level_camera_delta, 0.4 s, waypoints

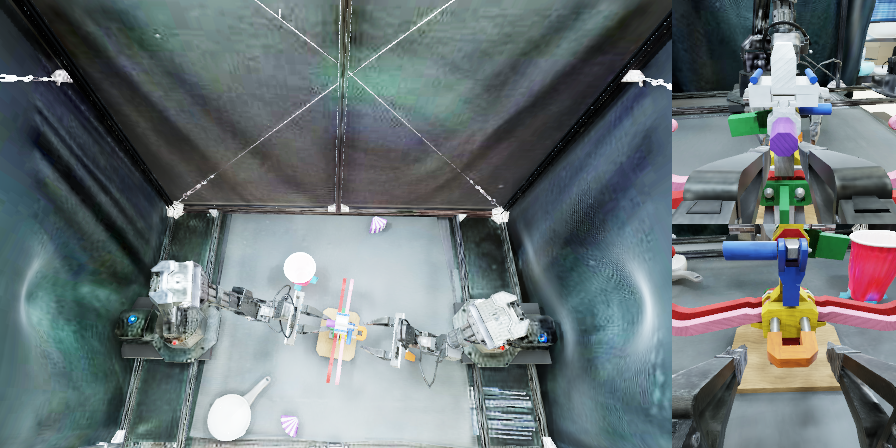R 104 1157 193, -97 17 17, 17 1 98, 60. L -9 1106 218, 99 2 -17, -17 0 -99, 19. Camera 1240, 1 90 44, 100 -1 0

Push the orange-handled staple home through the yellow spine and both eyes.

R491506506501502499501 L500499500500501499489
